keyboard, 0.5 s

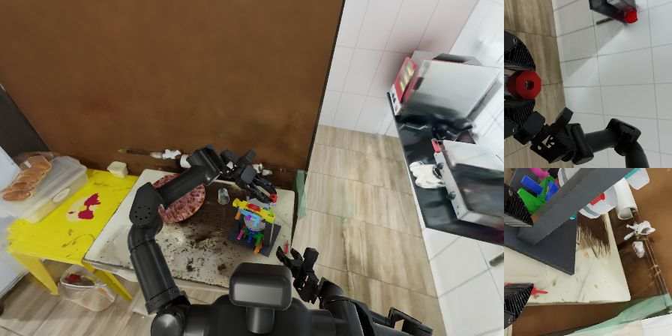R 178 1101 492, -23 49 84, 92 38 3, 64. L 90 786 574, 78 50 -36, -42 0 -91, 31. Camera 1207, 1 73 68, 100 -2 0

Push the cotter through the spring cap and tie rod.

R> d5 f17 w6 e6 l8 x1 L> f1 s1 x31
